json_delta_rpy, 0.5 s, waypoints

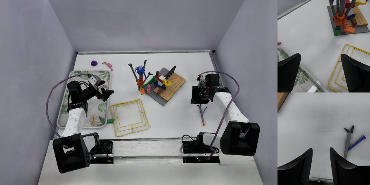R 257 -296 104, 44 14 -89, 6 -99 -13, 35. L 305 231 201, 66 -74 -14, -75 -67 0, 81. Camera -173 54 959, 50 0 -87, -1 -100 0

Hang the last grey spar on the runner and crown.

{"right": {"position": {"x": -45.4, "y": -40.6, "z": -28.6}, "rotation": {"roll": -9.3, "pitch": 14.4, "yaw": -3.9}, "grip": 0.41}, "left": {"position": {"x": -0.1, "y": 0.0, "z": -0.1}, "grip": 1.00}}
